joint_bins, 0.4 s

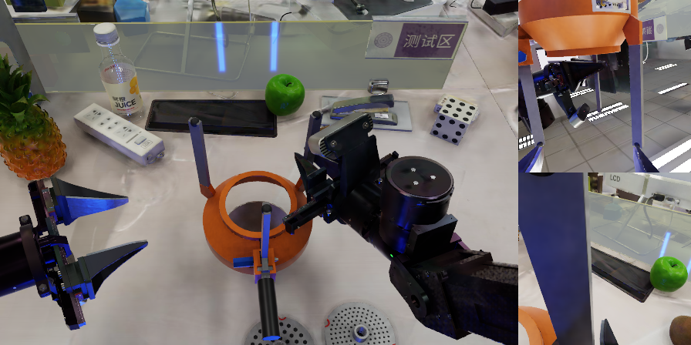R joints 20 101 49 44 -12 -5, 459 -91 175, 83 54 -16, 55 -83 5, 14. L joints -7 81 35 32 54 -156, 343 118 198, 47 -87 -15, 88 44 20, 55. Camera 71 -26 604, 65 -1 -76, -1 -100 0

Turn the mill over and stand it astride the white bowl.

151 117 113 130 201 155 0 128 128 128 128 128 128 163
